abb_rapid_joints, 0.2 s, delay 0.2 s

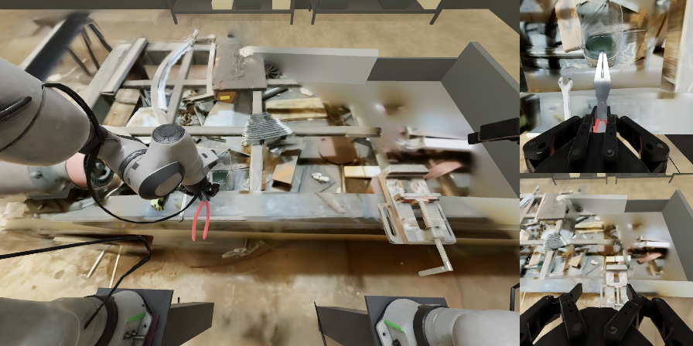R joints -4 -64 -6 -162 -3 127 -8, 349 -455 390, 48 -2 -88, 0 -100 2, 88. L joints -4 13 -19 -152 15 164 -38, 376 220 19, 0 0 -100, 1 -100 0, 23. Camera 66 2 715, 51 2 -86, 2 -100 -1
T_ROB_R: MoveAbsJ [-4.2,-64.4,-6.4,-162.3,-3.2,126.6,-8.1], vmax, fine, tool0;
T_ROB_R: g_MoveTo 88.4;
T_ROB_L: MoveAbsJ [-3.8,13.2,-18.6,-152.0,15.5,163.7,-38.3], vmax, fine, tool0;
T_ROB_L: g_MoveTo 23.0;

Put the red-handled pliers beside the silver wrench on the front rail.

T_ROB_R: MoveAbsJ [-4.3,-64.4,-6.6,-162.6,-3.3,126.9,-8.3], vmax, fine, tool0;
T_ROB_L: MoveAbsJ [-3.8,13.0,-18.6,-152.2,15.5,163.7,-38.3], vmax, fine, tool0;
T_ROB_L: g_MoveTo 44.0;
